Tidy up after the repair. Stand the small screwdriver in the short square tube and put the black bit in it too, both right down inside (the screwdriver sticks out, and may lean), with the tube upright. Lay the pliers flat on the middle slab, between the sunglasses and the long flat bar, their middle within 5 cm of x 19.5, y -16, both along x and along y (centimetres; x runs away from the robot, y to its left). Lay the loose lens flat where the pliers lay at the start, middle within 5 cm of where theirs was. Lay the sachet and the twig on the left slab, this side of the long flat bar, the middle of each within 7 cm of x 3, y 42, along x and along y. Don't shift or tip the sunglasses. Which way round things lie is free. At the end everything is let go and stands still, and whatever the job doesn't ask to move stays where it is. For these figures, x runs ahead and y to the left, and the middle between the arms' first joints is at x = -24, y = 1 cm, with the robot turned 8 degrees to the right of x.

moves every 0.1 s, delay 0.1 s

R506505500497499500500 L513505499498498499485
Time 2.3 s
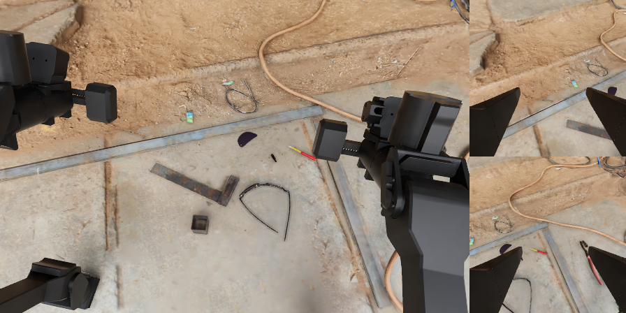C565 R554616314516569571597502476087 L426617339508562578599504486086

R513510500495498500500 L526510498496497497487
R522516501492496499500 L543517497493494495474
R526520501490495499500 L552521497492493494478
R532525501487495499494 L559523496491492494460
R534528501486494499494 L559523496491492494482
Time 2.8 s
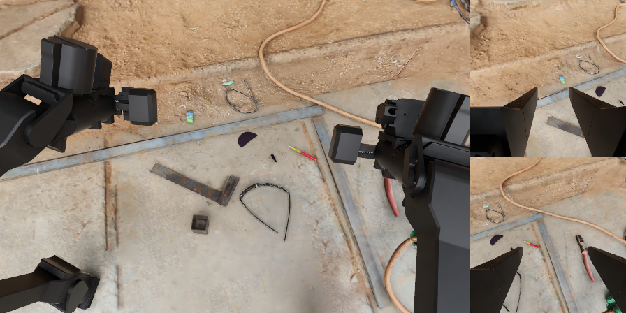C565 R562622315512576564598500481086 L442624337506568573600499493041

R536528501486494499500 L561523496491492494485
R536527501486493499500 L560524496490492493500
R535529501486494499500 L560523496490492493495
R534529501486494499500 L560523496491492493500
R531532501486494499500 L560524496491492494500
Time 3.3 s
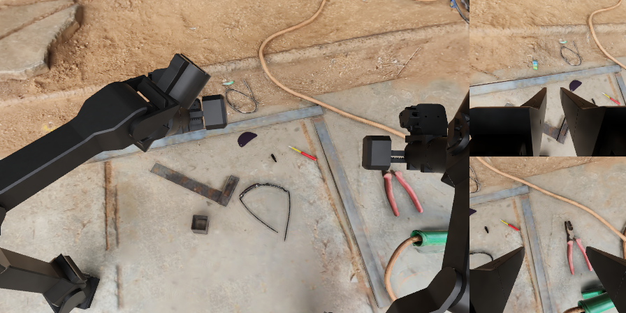C565 R581637315507590543600496493081 L475637334504579561599488509017

R531533501486494499500 L561525496491492494500
R528536501486493499500 L558528496490492493500
R526536500486494499500 L556532496490492493500
R522539499486494499500 L551538497491492493500
R521539500486494499500 L548543497491492494500
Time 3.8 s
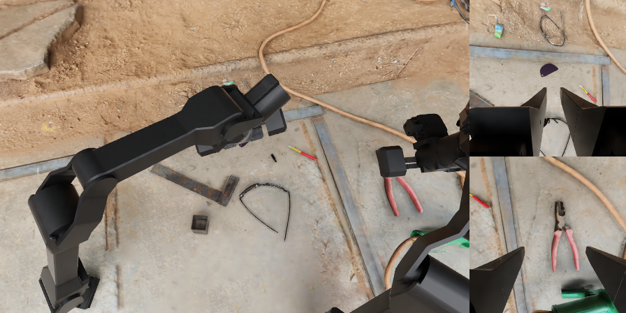C565 R595655315504598520600495505081 L505652332504588548595481526017

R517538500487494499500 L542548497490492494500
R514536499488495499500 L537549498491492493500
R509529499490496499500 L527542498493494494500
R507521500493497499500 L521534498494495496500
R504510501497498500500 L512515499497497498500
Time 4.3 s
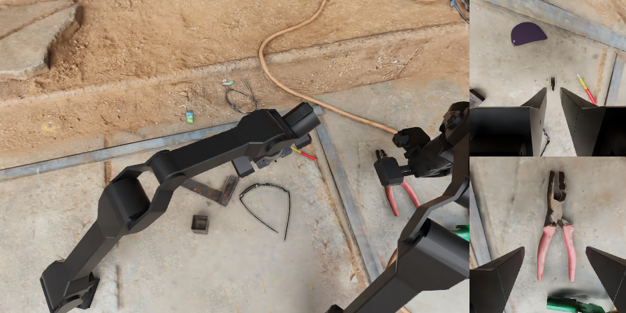C565 R601673315504600500599496516081 L523675330507593536588477541017

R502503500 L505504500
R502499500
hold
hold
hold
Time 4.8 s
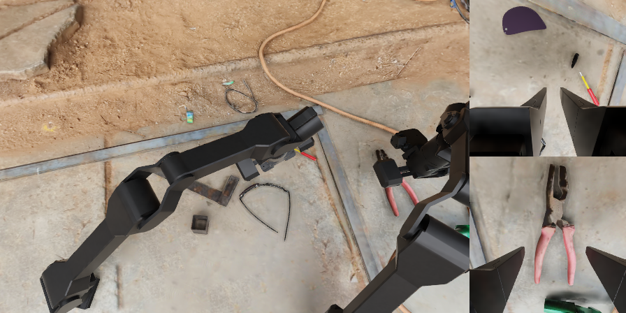C565 R602674315504600498598497517081 L525678329507594534587478543017

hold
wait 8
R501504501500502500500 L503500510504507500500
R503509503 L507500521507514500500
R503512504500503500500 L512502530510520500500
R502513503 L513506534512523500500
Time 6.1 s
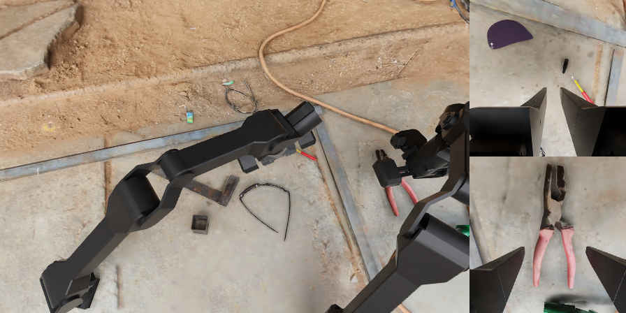C565 R602676316504600498599497516081 L527678335512591539592475530017

R501511501 L513511526510519500500
R501508500 L509517518507513501500
R501506500 L506515509503506500500
R500505501 L505510505
R500504500 L502505502
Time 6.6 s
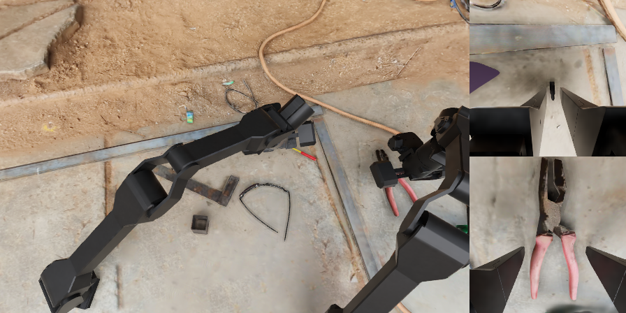C565 R603680316504600498599497514081 L530685345522587545596473504017

R500504500 L502503501
R500502500500501500460 L501502501500500500482
R500501500500500499460 L500502500499500500482
R500500500500500499460 L501501499499500500495
R500501500500500500460
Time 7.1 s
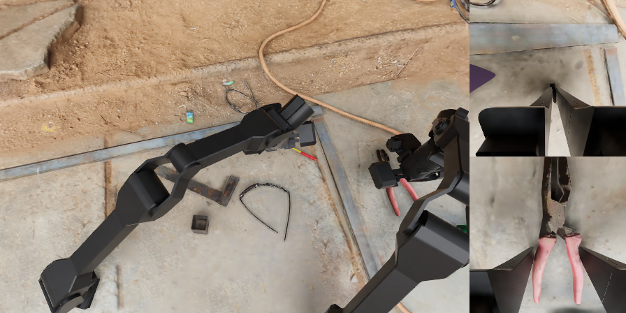C565 R602682316503600498599497514056 L531686346523587545596473503004

R501501500500501500460
R500500500500500500460
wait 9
R497486501500502500490 L500487499500501500496
R495472502500504500490 L499476499500503500496
R474469510501511500490 L490462488501510500496
